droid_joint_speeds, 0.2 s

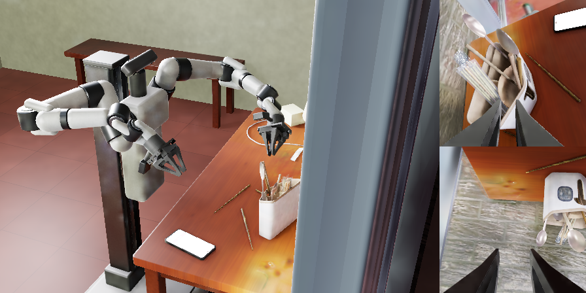R joints -132 111 -109 -138 -73 -43 -27, 333 -259 253, 78 -2 -63, -3 100 -7, 29. L joints -60 54 -48 -109 33 7 -49, 536 5 230, 18 -82 -55, -91 7 -41, 14. Torso joints 480. Base. Camera 1040 -1511 1133, -36 79 -49, 91 42 0

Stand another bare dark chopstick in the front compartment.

[0.00, 0.00, 0.00, 0.00, 0.00, 0.00, 0.00, 0.68, -0.07, -0.06, -0.08, 0.24, -0.92, -0.54, -0.54, 0.84, 0.000, 0.000, 0.000, 0.00]
